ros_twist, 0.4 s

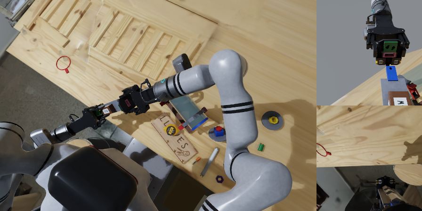R 244 90 263, -51 64 -57, -44 -77 -47, 52. L 166 184 181, 87 -49 -3, -45 -76 -48, 30. Camera 228 -95 763, 11 19 -97, 54 -84 -10

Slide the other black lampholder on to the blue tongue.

right_twist: {linear: {x: 0.016, y: 0.004, z: -0.023}, angular: {x: 0.00, y: 0.00, z: 0.00}}
right_gripper: {position: 0.011}
left_twist: {linear: {x: 0.000, y: -0.001, z: 0.001}, angular: {x: 0.00, y: 0.00, z: 0.00}}
left_gripper: {position: 0.000}
